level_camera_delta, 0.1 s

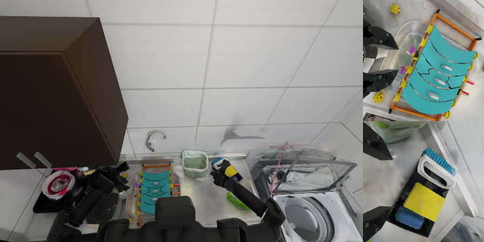R 330 1227 583, 22 88 43, 87 2 -49, 91. L -355 1165 483, 34 93 9, 48 -9 -87, 43. Camera 1352, 2 72 70, 100 -3 0

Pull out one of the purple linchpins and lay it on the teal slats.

R473502480501484499501 L507511522497513510492
